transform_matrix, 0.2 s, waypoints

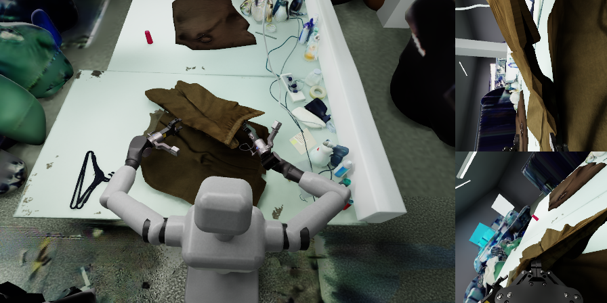R 586 -74 296, 87 49 -1, 31 -56 -76, 0. L 633 288 182, 77 -60 -22, -23 5 -97, 52. Camera -149 -1 1288, 49 1 -87, 5 -100 2
right matrix: 0.380 0.311 0.871 0.586 -0.663 -0.565 0.491 -0.074 0.645 -0.764 -0.009 0.296; gripper: 0.000
left matrix: -0.599 -0.234 0.766 0.633 -0.794 0.054 -0.605 0.288 0.100 -0.971 -0.218 0.182; gripper: 0.052

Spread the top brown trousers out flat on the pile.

right matrix: 0.377 0.316 0.871 0.586 -0.668 -0.558 0.492 -0.075 0.642 -0.767 0.001 0.295
left matrix: -0.561 -0.352 0.750 0.630 -0.804 0.016 -0.594 0.273 0.197 -0.936 -0.292 0.167; gripper: 0.051
